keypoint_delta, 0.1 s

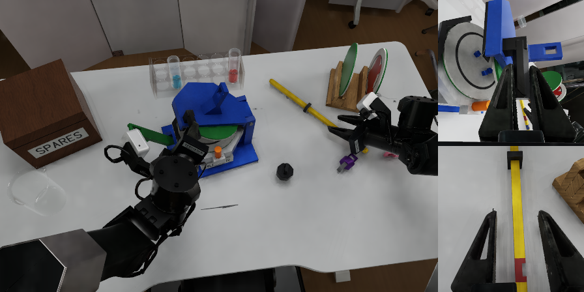R 292 689 409, -62 51 59, 69 0 73, 37. L -52 523 295, 16 26 95, 51 -85 15, 16. Camera 721, 0 89 45, 100 0 0

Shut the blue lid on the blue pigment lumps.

R500500500497500496503500503 L487535496501518496503509495
